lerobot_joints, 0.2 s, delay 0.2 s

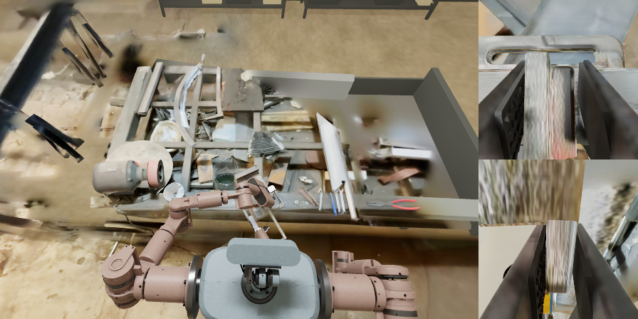R joints -80 91 5 -48 74 -59 44, 379 11 6, 88 48 -1, 1 -5 -100, 13. L joints 26 102 -1 -64 -55 54 -19, 485 -96 62, 25 -47 -84, -88 -48 0, 27. Camera -89 38 1318, 54 3 -84, 4 -100 -1
{"right_j1.pos": -80.5, "right_j2.pos": 91.0, "right_j3.pos": 4.9, "right_j4.pos": -48.1, "right_j5.pos": 73.7, "right_j6.pos": -58.8, "right_j7.pos": 44.3, "right_grip.pos": 16, "left_j1.pos": 25.9, "left_j2.pos": 101.8, "left_j3.pos": -1.4, "left_j4.pos": -63.8, "left_j5.pos": -54.6, "left_j6.pos": 53.6, "left_j7.pos": -18.6, "left_grip.pos": 33}

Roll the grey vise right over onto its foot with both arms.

{"right_j1.pos": -80.3, "right_j2.pos": 90.9, "right_j3.pos": 4.7, "right_j4.pos": -47.8, "right_j5.pos": 73.5, "right_j6.pos": -59.3, "right_j7.pos": 44.6, "right_grip.pos": 35, "left_j1.pos": 25.8, "left_j2.pos": 102.0, "left_j3.pos": -1.4, "left_j4.pos": -63.6, "left_j5.pos": -54.6, "left_j6.pos": 53.9, "left_j7.pos": -18.1, "left_grip.pos": 46}
